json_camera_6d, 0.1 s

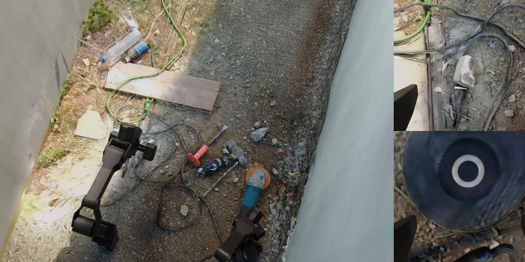R 179 459 1691, 11 53 84, -83 51 -22, 80. L -232 46 1692, 20 -16 97, 94 32 -14, 85. Camera 1764, 0 -41 -91
{"right": {"position": [0.179, 0.459, 1.691], "rotation": [0.545, 0.678, -0.493, -0.832, 0.511, -0.217], "gripper": 0.080}, "left": {"position": [-0.232, 0.046, 1.692], "rotation": [0.286, -0.935, -0.211, 0.937, 0.319, -0.142], "gripper": 0.085}}

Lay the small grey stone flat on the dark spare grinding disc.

{"right": {"position": [0.180, 0.461, 1.692], "rotation": [0.540, 0.684, -0.491, -0.835, 0.508, -0.211], "gripper": 0.081}, "left": {"position": [-0.232, 0.046, 1.692], "rotation": [0.286, -0.935, -0.211, 0.937, 0.319, -0.142], "gripper": 0.086}}
